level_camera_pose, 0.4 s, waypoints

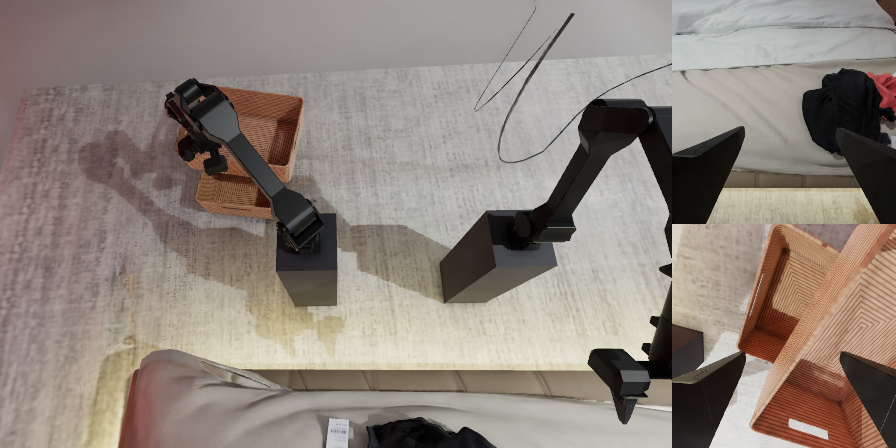R -346 1045 625, 14 99 0, -30 4 95, 86. L 430 587 -44, -2 64 -77, -100 -1 1, 86. Camera 1341, 0 93 36, 100 0 0
R413761406514599500470504595086 L608647239498564423400499501086

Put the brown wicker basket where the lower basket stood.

R415761412518598495519502598086
